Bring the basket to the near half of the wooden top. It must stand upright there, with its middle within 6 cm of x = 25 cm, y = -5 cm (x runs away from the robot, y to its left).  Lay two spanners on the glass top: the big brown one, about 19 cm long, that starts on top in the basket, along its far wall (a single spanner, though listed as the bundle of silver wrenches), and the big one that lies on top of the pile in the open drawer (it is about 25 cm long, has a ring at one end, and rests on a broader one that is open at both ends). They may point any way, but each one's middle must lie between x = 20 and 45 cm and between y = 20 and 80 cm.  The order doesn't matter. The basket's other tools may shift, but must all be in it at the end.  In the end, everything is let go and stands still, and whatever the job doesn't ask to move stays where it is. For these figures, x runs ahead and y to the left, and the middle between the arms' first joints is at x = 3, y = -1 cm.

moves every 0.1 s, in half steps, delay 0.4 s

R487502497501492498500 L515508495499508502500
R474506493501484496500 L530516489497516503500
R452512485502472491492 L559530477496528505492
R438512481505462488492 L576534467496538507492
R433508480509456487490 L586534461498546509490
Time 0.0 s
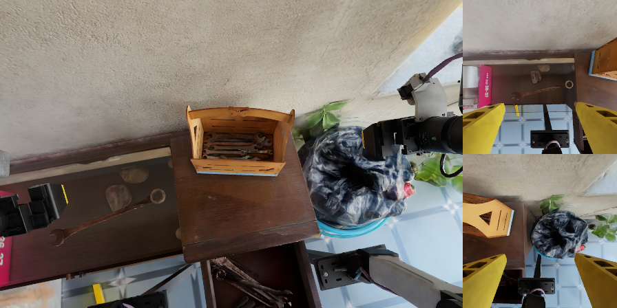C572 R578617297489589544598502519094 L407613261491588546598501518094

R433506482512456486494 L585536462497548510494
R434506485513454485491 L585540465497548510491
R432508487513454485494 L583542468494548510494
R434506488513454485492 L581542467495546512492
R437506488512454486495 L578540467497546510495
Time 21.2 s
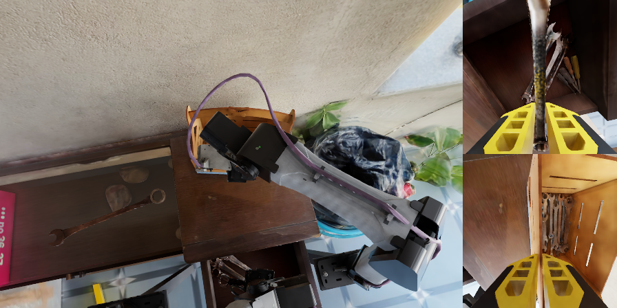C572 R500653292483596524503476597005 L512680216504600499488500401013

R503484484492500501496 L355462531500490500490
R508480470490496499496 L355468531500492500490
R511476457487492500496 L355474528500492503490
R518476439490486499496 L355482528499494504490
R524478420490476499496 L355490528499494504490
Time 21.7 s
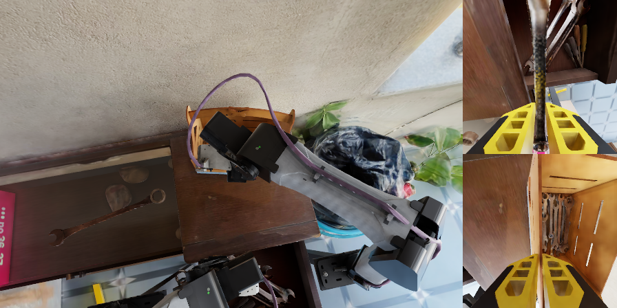C572 R500653292483596524503476597005 L485670224501600499505499400013

R528478400490468499496 L358496531497496503490
R526478396490466499496 L361502531497498503490
R522478403492468501496 L366506533499500502490
R520478412495470503497 L371510534499502502490
R519478413496472505497 L379512533502504501490
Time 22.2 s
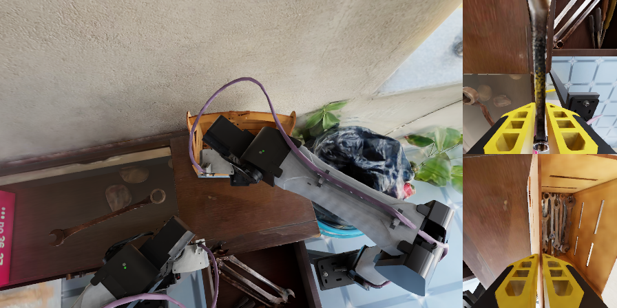C572 R502653287482596522496477597005 L457666233501600500522500402013

R518478415496472505497 L388514538502504501490
R515478418498472506497 L411524539506506500490
R514480422498472506497 L428532541507508501490
R513480427496474507497 L459542533510510501490
R512480431496476507497 L478552523510510501490
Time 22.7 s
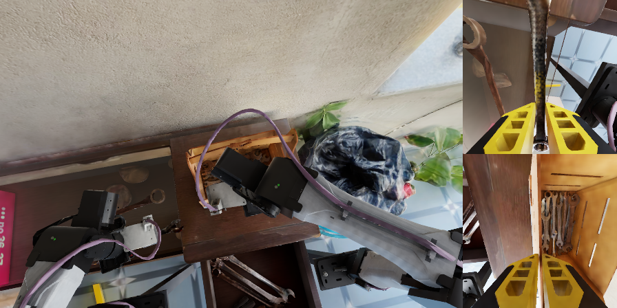C572 R506653271481597515475481595005 L429668241499600497537497407013

R507480443496482507497 L492552509510508501490
R505480451496486507497 L495548503507506501490
R506484466495494506497 L495534506507504501490
R509488474495498503497 L495526509507504501490
R514494478493500502497 L496514505506502500490
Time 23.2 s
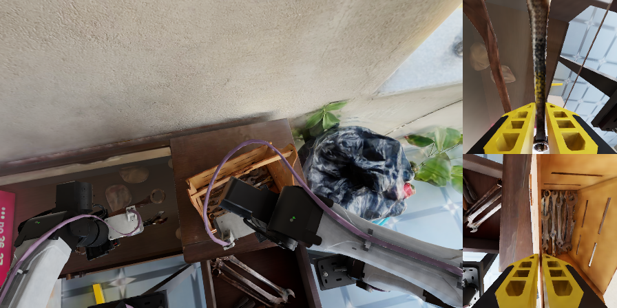C572 R510653259480597511457481588004 L418677246499600497537497407013

R518498476493502499497 L497508500
R517498477493502499497 L497504495
R514498480493504499497 L497504492
R513498482493506499497 L497504492
R513498482493506499497 L497504492
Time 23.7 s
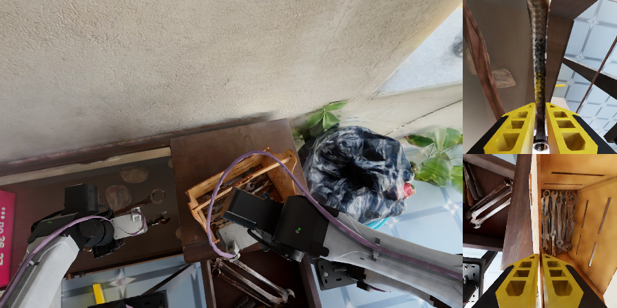C572 R511653255479597509452481586004 L418683247499600499535499406013

R513498482493506499497 L498504490
R513498482491506498497 L496504489
R513498482491506498497 L496504489
R512498484493506499497 L496502489
R512498484491506498497 L496504489
R512498484491506498497 L496504489
R512498484493506499497 L496504489
R512498484493506499497 L496502489
R512498484491506498497 L496504489
R510498485493506496497 L498502490
R510498485493506496497 L498502490
R510498485493506496497 L498502490
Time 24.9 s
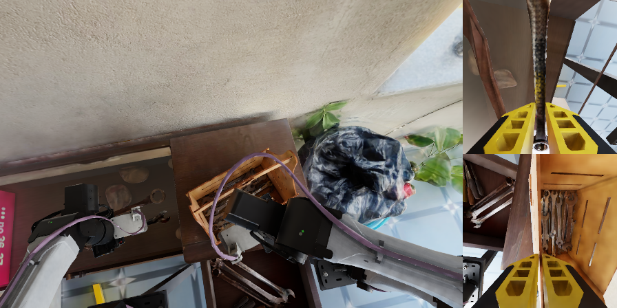C572 R512653255479597509451481585004 L418683248500600500535500406013

R510498485491506498497 L498500490
R510498485493506496497 L498500490
R510498485494506498497 L498500490
R510498485493506496497 L498500490
R509498487493504496497 L498500490
R509498487494504498497 L498500490
R509498487494504498497 L499500492
R509498487494504498497 L498500493
R510498488494504498497 L498500493
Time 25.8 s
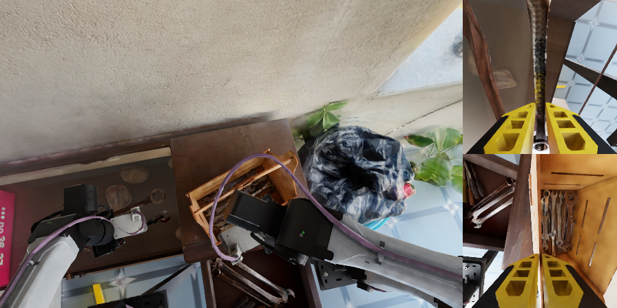C572 R512653254479597509451481585004 L418684247500600500535500407013

R510498488494504498497 L498498496
R509498489494504498497 L497498495
R509498489494504498497 L498498496
R509498489494504498497 L498498496
R509498489494504498497 L500498494
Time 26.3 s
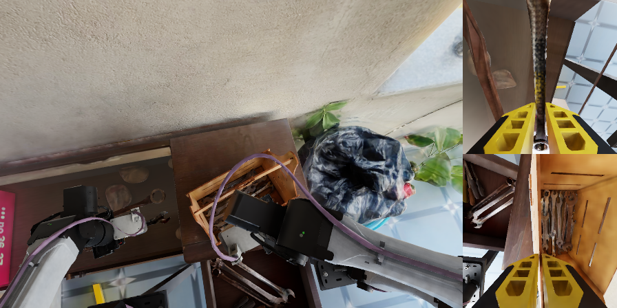C572 R512653254479597509452481585004 L418684247501600501536500407013

R509498489494504498497 L500498494
R509498489494504498497 L500498494
R508498491494504498497 L500498494
R507498492494502498497 L498498496
R505498494 L500498494
R504498495 L498500496
R503498497 L498498496
R503498497 L498498496
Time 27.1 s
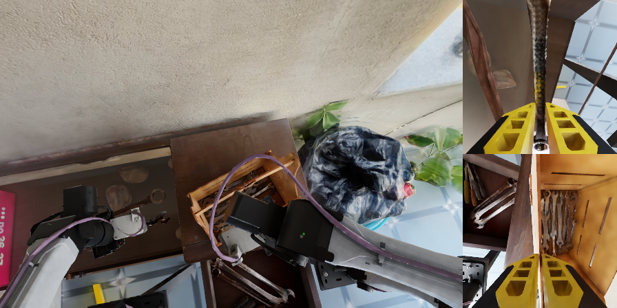C572 R512653253480598508452483586004 L418684247501600501535500406013

R503498497 L500498494
R503498497 L500498494
R503498497497500500537 L498498496499500502518
R503498497497500500537 L498500496499500502518
R501498498498500499525 L500498497499500502515
R496506505 L504498501
R495510506 L506498502
R495510506 L507498504
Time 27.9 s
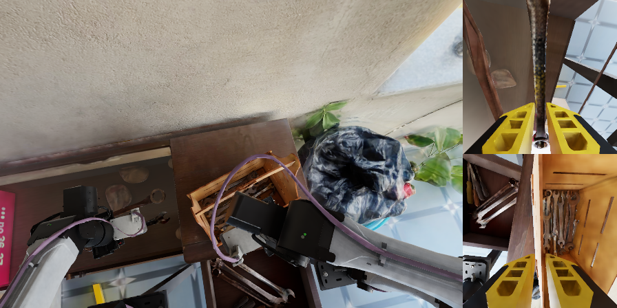C572 R513653252480598507453484587027 L417684247499600500535500406022

R499492504503498500500 L507476504
R503472503505498504500 L508456507
R514442502508498509500 L527426497502508494500
R527422499508498512500 L546406492505514494500
R558424500505496510500 L583420468502526491500
